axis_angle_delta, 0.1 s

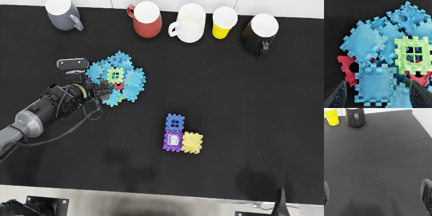R 97 -330 201, 89 -13 -44, -15 -99 -1, 100. L 371 192 42, 50 -10 -86, 5 -99 15, 69. Camera 98 -28 798, 28 2 -96, 8 -100 0

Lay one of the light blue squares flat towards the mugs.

left position: 0.6 -0.1 -1.7; rotation: 0.17 -0.94 -0.29 0.5; gripper: 6.9
